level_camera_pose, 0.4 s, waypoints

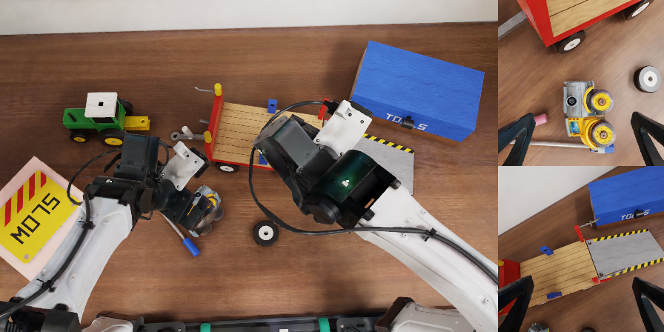R 127 634 292, 21 68 71, 87 19 -45, 98. L -113 798 247, 43 86 27, 75 -17 -63, 97. Camera 898, 0 93 36, 100 0 0
R532659323521568571587519455098 L472700312543586527575483437097

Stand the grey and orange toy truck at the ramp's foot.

R532659323521568571587520455099 L475711310541589522577480439097
